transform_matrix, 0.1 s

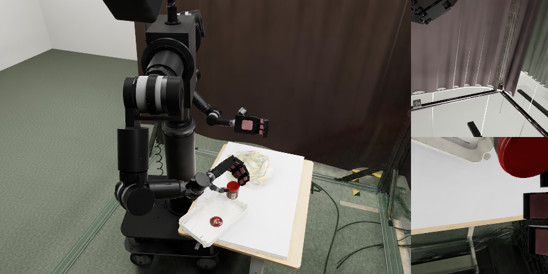R 342 -229 148, 6 52 -85, 94 24 22, 53, tips -29 91 160, -20 159 184, -35 164 146, -31 184 119. L 449 165 307, 42 -13 90, -57 73 37, 88, tips -28 -96 159, 1 -189 194, -4 -211 167, -4 -230 138. Base. Camera 281 -1394 1244, -5 82 -56, 100 6 0
right matrix: -0.322 0.945 0.063 0.342 0.821 0.245 0.516 -0.229 0.472 0.218 -0.854 0.148; gripper: 0.053; thumb: -0.029 0.091 0.160; index: -0.020 0.159 0.184; middle: -0.035 0.164 0.146; ring: -0.031 0.184 0.119
left matrix: 0.701 -0.574 0.422 0.449 0.673 0.729 -0.125 0.165 -0.236 0.372 0.898 0.307; gripper: 0.088; thumb: -0.028 -0.096 0.159; index: 0.001 -0.189 0.194; middle: -0.004 -0.211 0.167; ring: -0.004 -0.230 0.138
base: 0.000 0.000 0.000

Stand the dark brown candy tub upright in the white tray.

right matrix: -0.299 0.952 0.070 0.335 0.839 0.227 0.494 -0.248 0.454 0.206 -0.867 0.140; gripper: 0.051; thumb: -0.030 0.091 0.160; middle: -0.034 0.165 0.146
left matrix: 0.701 -0.574 0.423 0.448 0.673 0.729 -0.125 0.165 -0.237 0.372 0.898 0.307; thumb: -0.028 -0.096 0.158; index: 0.000 -0.189 0.194; ring: -0.003 -0.230 0.138
base: 0.000 0.000 -0.001
